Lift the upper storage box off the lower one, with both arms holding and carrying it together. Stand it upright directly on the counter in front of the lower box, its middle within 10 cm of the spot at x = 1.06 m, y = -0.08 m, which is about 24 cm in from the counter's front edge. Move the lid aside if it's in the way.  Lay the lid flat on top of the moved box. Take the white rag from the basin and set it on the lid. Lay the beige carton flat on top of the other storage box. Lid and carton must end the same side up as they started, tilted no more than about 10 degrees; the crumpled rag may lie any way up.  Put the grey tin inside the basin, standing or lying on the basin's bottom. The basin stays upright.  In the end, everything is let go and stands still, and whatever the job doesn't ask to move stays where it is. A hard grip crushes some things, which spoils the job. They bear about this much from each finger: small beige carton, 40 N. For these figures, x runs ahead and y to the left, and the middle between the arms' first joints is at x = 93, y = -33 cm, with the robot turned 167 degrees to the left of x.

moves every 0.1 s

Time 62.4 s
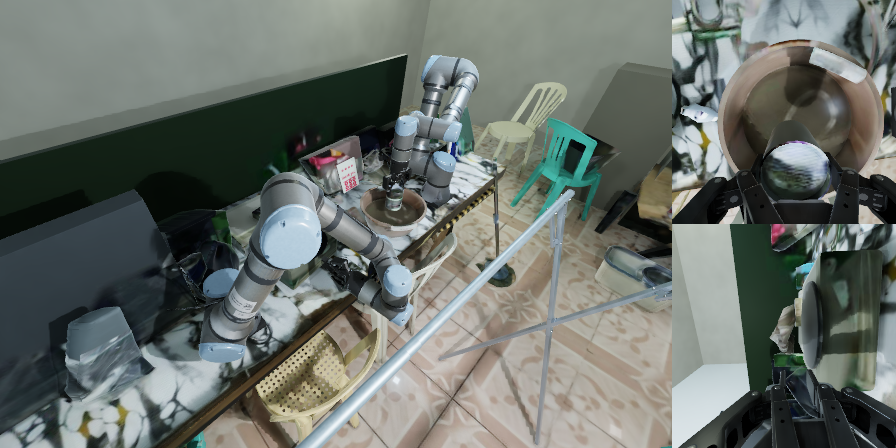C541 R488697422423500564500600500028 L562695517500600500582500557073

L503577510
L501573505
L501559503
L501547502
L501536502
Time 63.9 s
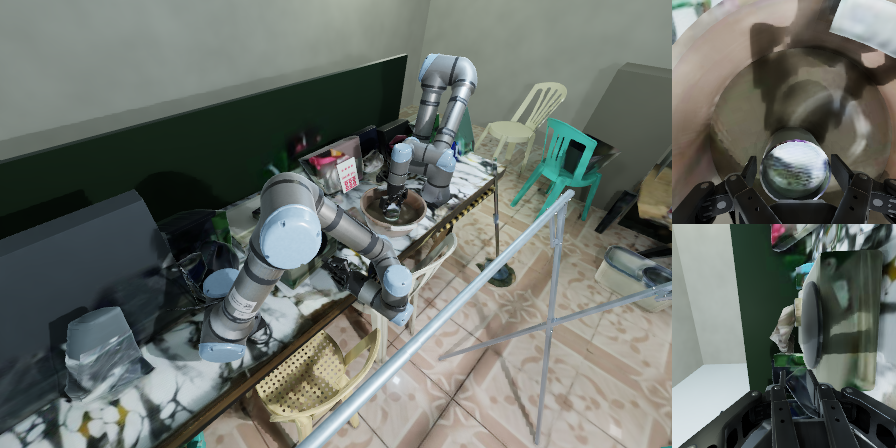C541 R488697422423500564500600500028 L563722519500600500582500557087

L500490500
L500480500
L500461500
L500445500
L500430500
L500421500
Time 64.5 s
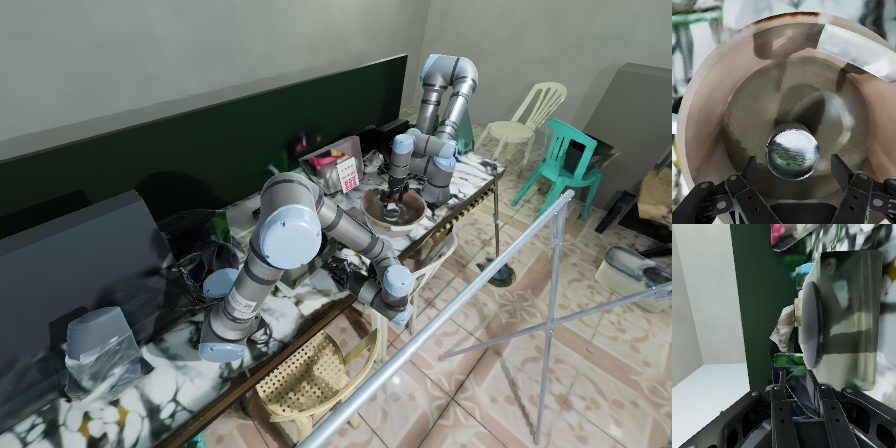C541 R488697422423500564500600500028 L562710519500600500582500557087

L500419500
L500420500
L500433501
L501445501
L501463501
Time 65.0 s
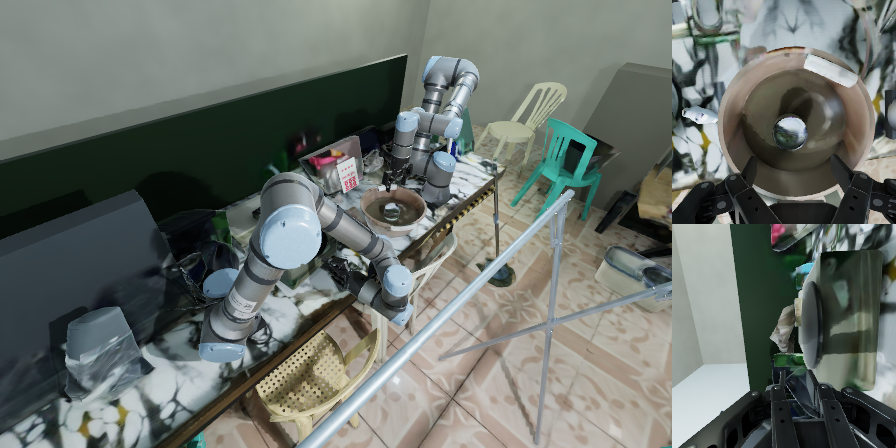C541 R488697422423500564500600500028 L562689519500600500582500557087

L500477500
L500487500
L500493500
L500496500
L500497500
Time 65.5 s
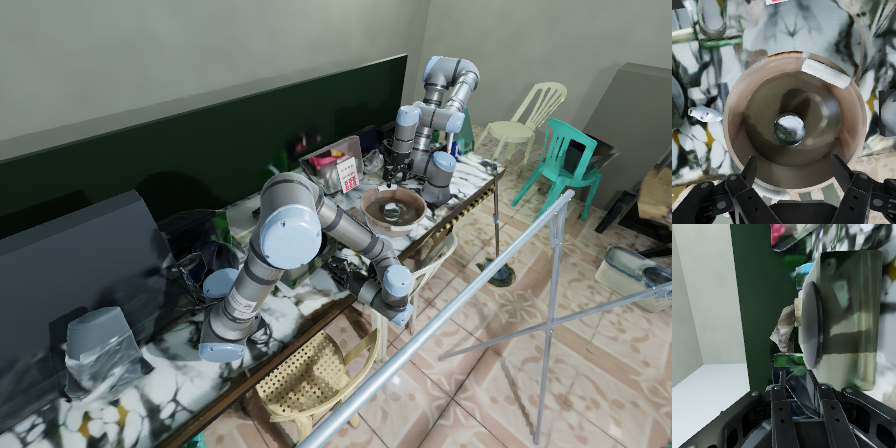C541 R488697422423500564500600500028 L563684519500600500582500557087

hold
hold
hold
hold
hold
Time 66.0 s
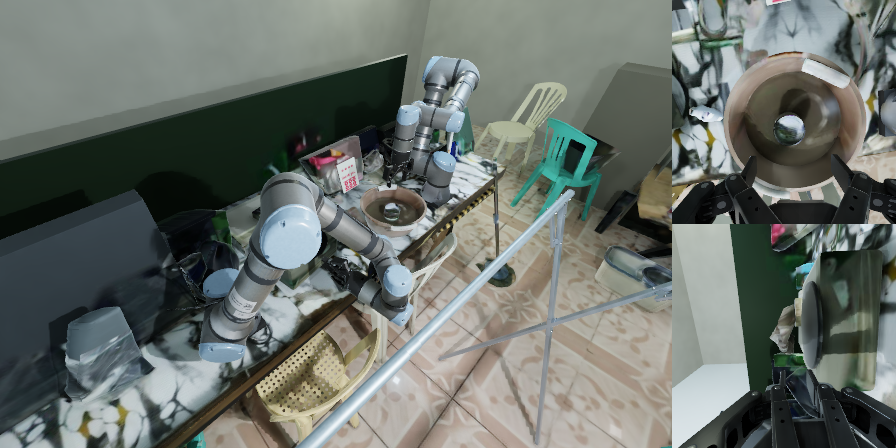C541 R488697422423500564500600500028 L563684519500600500582500557087

hold
hold
hold
hold
hold
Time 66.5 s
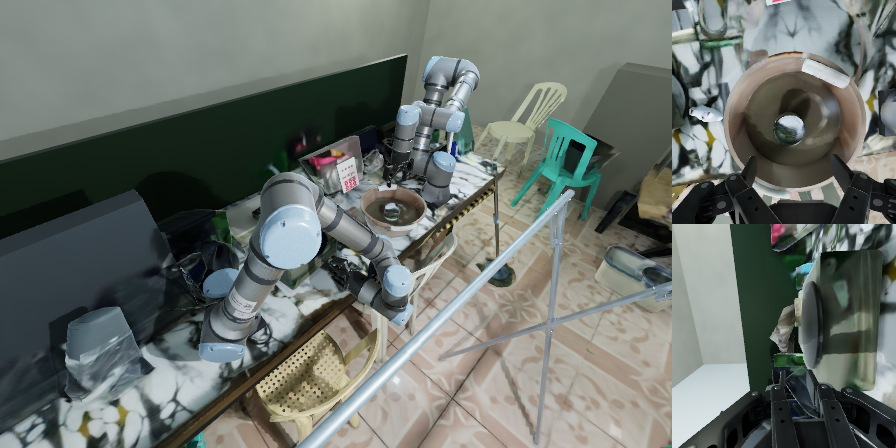C541 R488697422423500564500600500028 L563684519500600500582500557087

hold
hold
hold
hold
hold
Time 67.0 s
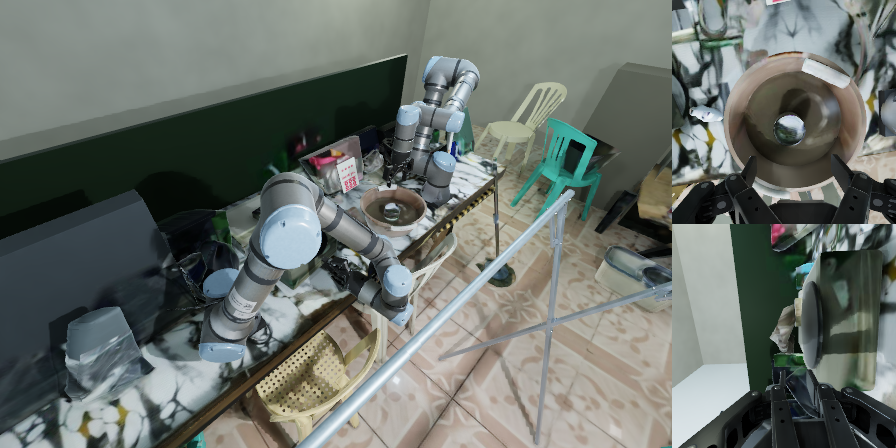C541 R488697422423500564500600500028 L563684519500600500582500557087

done
